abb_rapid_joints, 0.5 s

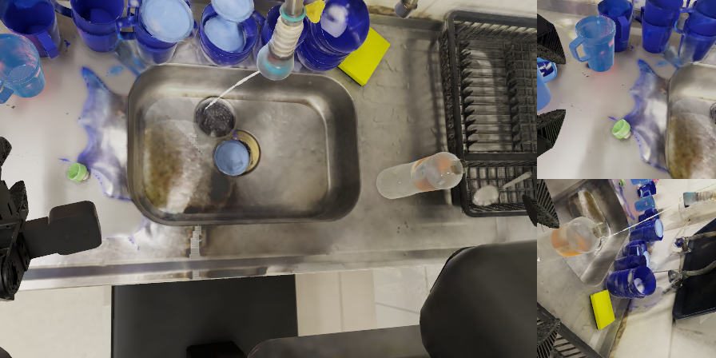R joints 25 -16 -59 -116 -9 24 100, 250 -420 228, 56 70 -43, 74 -66 -11, 95. L joints 66 34 30 -150 -43 24 -43, 267 383 134, 59 3 -80, -79 -16 -59, 54. Camera 148 211 812, 14 -29 -95, -4 -96 28
T_ROB_R: MoveAbsJ [25.2,-16.2,-58.9,-116.0,-8.6,23.6,100.1], vmax, fine, tool0;
T_ROB_R: g_MoveTo 94.6;
T_ROB_L: MoveAbsJ [66.4,34.3,29.8,-149.8,-42.8,24.4,-42.9], vmax, fine, tool0;
T_ROB_L: g_MoveTo 54.2;

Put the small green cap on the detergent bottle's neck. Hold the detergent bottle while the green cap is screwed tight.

T_ROB_R: MoveAbsJ [61.2,-0.7,-44.4,-129.6,-26.3,-2.1,58.3], vmax, fine, tool0;
T_ROB_L: MoveAbsJ [30.1,37.9,-25.1,-140.2,-112.7,30.4,-90.2], vmax, fine, tool0;
T_ROB_L: g_MoveTo 51.9;
